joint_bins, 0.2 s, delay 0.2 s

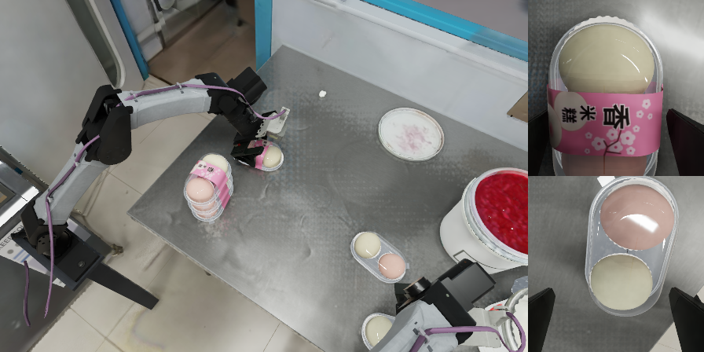R joints -24 91 64 -46 14 38, 279 -454 91, 15 -33 -93, -90 -44 1, 87. L joints -21 145 126 -48 30 49, 497 48 32, 13 -59 -79, -97 -23 1, 87. Camera 63 -255 823, 41 27 -87, 55 -83 0

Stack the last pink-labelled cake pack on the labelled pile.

128 129 129 126 128 128 255 128 128 128 128 128 128 254
